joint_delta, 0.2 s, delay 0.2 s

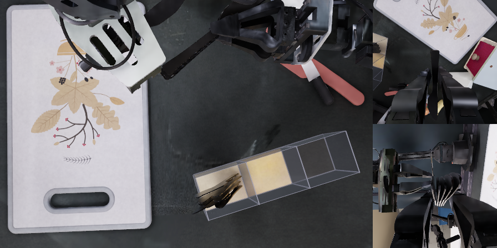R joints -2 -8 61 6 -52 88, 29 -50 221, 12 99 0, -1 0 -100, 18. L joints 1 7 -10 2 93 -35, 3 79 240, 0 0 -100, 78 62 0, 10. Camera -116 -2 709, 7 -2 -100, 0 -100 2

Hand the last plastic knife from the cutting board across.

R500500500500500500527 L499512481499503502493
